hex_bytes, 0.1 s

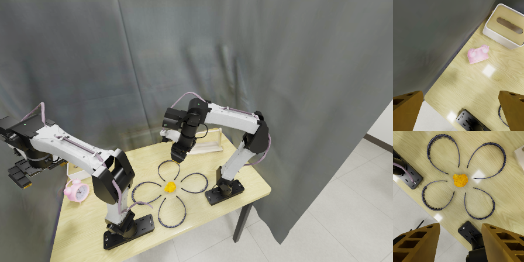R -70 527 503, -28 96 4, 38 7 92, 50. L -532 478 378, -44 89 14, 47 9 88, 94. Camera 787, 0 62 79, 100 0 0

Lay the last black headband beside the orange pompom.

7FD8038017FF7F680C76C800800800800800800000
